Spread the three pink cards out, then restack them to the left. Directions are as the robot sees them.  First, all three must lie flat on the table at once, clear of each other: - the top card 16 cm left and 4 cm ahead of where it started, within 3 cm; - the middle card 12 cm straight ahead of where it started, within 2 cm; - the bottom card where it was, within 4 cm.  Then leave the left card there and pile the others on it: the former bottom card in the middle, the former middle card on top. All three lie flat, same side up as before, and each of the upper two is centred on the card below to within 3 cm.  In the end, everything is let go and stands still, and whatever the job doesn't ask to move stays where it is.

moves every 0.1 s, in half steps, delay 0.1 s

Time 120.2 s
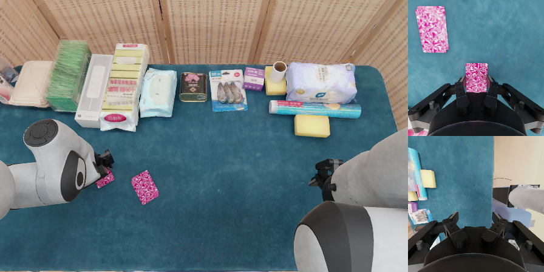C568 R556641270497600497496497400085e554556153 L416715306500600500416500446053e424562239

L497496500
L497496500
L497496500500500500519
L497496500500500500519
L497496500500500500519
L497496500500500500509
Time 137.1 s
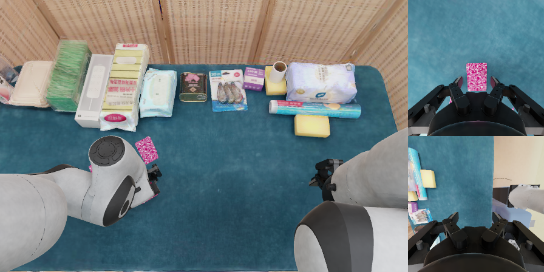C568 R556641270497600497496497400085e554556153 L453713294500600498414499448072e436558232

L502506496
L502504496
hold
hold
hold
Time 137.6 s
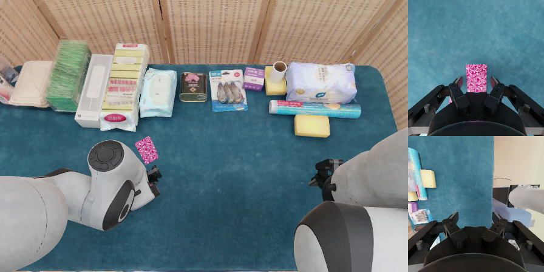C568 R556641270497600497496497400085e554556153 L453714293501600500415500447072e436558232

hold
hold
L498506504
L497512505
L495516507500498500500
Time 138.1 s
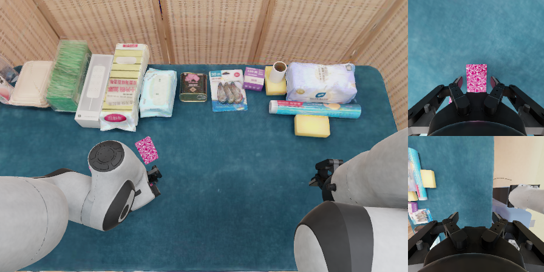C568 R556641270497600497496497400085e554556153 L453714293500600500415500447072e436558232

L496520508
L498516507
L499510508
L501506510
L502502512
